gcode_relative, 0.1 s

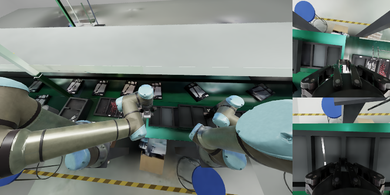R 268 -483 127, 0 0 -100, 11 99 0, 15. L 285 26 236, 0 1 -100, -2 100 1, 32. Camera 43 9 916, 49 4 -87, -1 -100 -5

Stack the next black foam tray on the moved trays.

T1 G91 G1 X3.5 Y29.8 Z-0.4 A0.0 B0.0 C0.2 S0.3
T2 G91 G1 X7.5 Y30.2 Z2.6 A-0.2 B0.0 C0.3 S0.4
